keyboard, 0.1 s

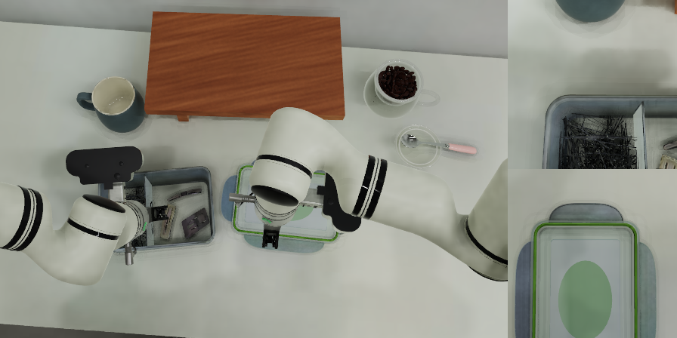R 43 750 137, 1 100 0, -9 0 -100, 18. L -172 805 169, -3 96 27, 99 0 10, 25. Camera 851, 2 95 30, 100 -2 0

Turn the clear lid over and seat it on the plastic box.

R> d11 f20 s1 x1 L> r12 z6
